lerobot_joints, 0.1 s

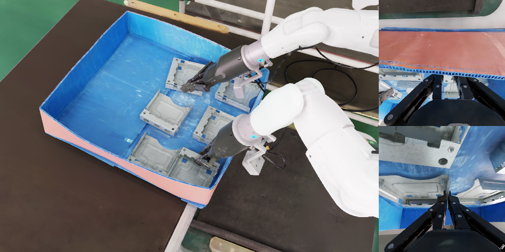R joints 114 -82 -66 32 -120 -55 -77, 790 -114 293, 73 17 -67, -21 98 1, 2. L joints -128 82 84 -46 104 75 51, 656 91 269, 48 -7 -87, 4 100 -6, 19. Camera 431 698 1239, 24 -57 -79, -92 -39 0
{"right_j1.pos": 114.4, "right_j2.pos": -82.0, "right_j3.pos": -66.4, "right_j4.pos": 32.4, "right_j5.pos": -120.1, "right_j6.pos": -55.2, "right_j7.pos": -77.3, "right_grip.pos": 2, "left_j1.pos": -128.1, "left_j2.pos": 81.6, "left_j3.pos": 84.2, "left_j4.pos": -46.3, "left_j5.pos": 103.8, "left_j6.pos": 74.6, "left_j7.pos": 50.8, "left_grip.pos": 19}

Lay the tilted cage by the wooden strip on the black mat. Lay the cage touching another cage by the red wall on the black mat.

{"right_j1.pos": 115.1, "right_j2.pos": -81.7, "right_j3.pos": -69.6, "right_j4.pos": 32.1, "right_j5.pos": -117.1, "right_j6.pos": -54.2, "right_j7.pos": -76.9, "right_grip.pos": 0, "left_j1.pos": -128.0, "left_j2.pos": 81.5, "left_j3.pos": 84.2, "left_j4.pos": -46.7, "left_j5.pos": 103.8, "left_j6.pos": 74.5, "left_j7.pos": 50.7, "left_grip.pos": 0}
